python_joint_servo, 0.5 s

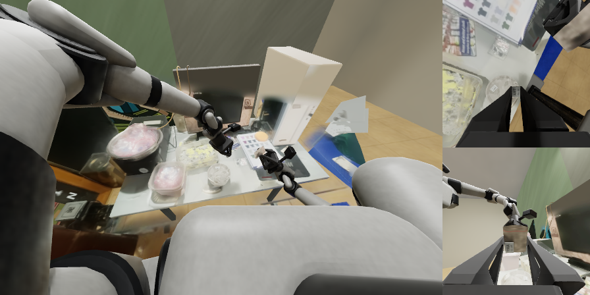R joints 6 41 -25 -91 77 -31 -93, 426 -117 206, 9 76 64, 99 -4 -9, 41. L joints -92 28 -105 -88 96 31 -16, 441 25 184, 3 -43 -90, -78 -57 25, 14. Torso joints 636. Base. Camera 62 58 620, 69 0 -72, 0 -100 0
right.servo_j([0.100, 0.719, -0.431, -1.586, 1.338, -0.546, -1.616])
right.gripper.move(0.041)
left.servo_j([-1.609, 0.494, -1.826, -1.539, 1.682, 0.549, -0.287])
left.gripper.move(0.014)
torso.move(0.636)
base.move(0.000, 0.000, 0.000)

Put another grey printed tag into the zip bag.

right.servo_j([0.100, 0.722, -0.431, -1.588, 1.338, -0.543, -1.612])
right.gripper.move(0.036)
left.servo_j([-1.645, 0.520, -1.779, -1.609, 1.580, 0.417, -0.399])
left.gripper.move(0.012)
